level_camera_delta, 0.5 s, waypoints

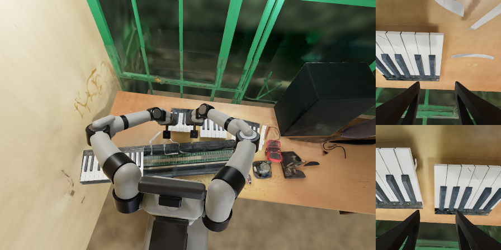R 63 1106 600, 1 97 26, -100 0 4, 44. L -85 1107 608, 2 93 37, -100 0 4, 44. Camera 1230, 2 88 47, 100 -2 0

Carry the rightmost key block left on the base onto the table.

done
